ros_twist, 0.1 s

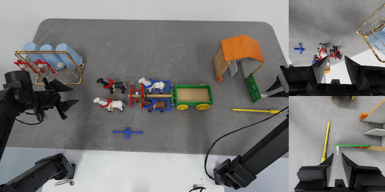R 331 -534 80, 1 37 -93, 99 9 5, 23. L 272 283 139, 47 -45 -76, 81 55 18, 51. Camera 3 -16 717, 43 3 -90, 3 -100 -2

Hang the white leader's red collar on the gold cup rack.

right_twist: {linear: {x: 0.000, y: 0.000, z: 0.000}, angular: {x: 0.00, y: 0.00, z: 0.00}}
right_gripper: {position: 0.023}
left_twist: {linear: {x: -0.022, y: -0.100, z: -0.023}, angular: {x: 0.33, y: 0.30, z: -0.55}}
left_gripper: {position: 0.051}
